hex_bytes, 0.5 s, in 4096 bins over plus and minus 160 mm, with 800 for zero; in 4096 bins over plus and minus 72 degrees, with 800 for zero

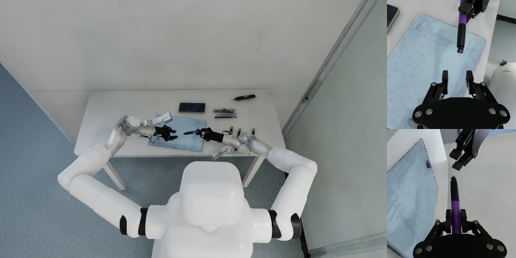R 39 1072 667, -94 7 33, -2 -99 14, 14. L -92 1062 647, 74 63 23, 30 -1 -95, 27. Camera 1179, 1 84 54, 100 -1 0

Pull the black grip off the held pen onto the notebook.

800800800800800800FFF88183987A7997FE853971
